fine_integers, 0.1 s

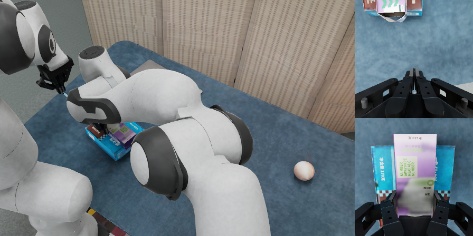R 340 382 73, 0 0 -100, -99 15 0, 54. L 323 591 149, 0 0 -100, -99 15 0, 2. Camera -62 -162 943, 51 34 -79, 56 -83 0
34036,38224,7303,20460,-23770,24,5361,32288,59088,14866,-20485,23813,-85,150

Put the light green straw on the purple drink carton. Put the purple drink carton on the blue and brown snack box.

34349,38099,7325,20408,-23832,141,3755,32241,59138,14875,-20508,23794,-79,1
